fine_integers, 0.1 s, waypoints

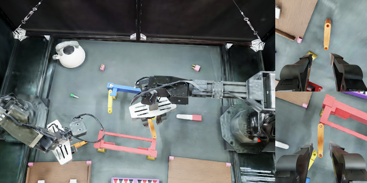R -27 -71 162, -27 -7 -96, -27 96 1, 29. L -107 224 89, 3 -26 -97, 86 50 -11, 35. Camera -184 -12 924, 35 0 -94, 4 -100 1
-2737,-7093,16201,3929,-28302,464,2912,-10688,22450,8929,14602,25888,-3197,3512

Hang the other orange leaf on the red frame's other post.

-2761,-7101,16153,4047,-28345,417,3038,-10524,23630,5165,14925,25058,-2099,3620
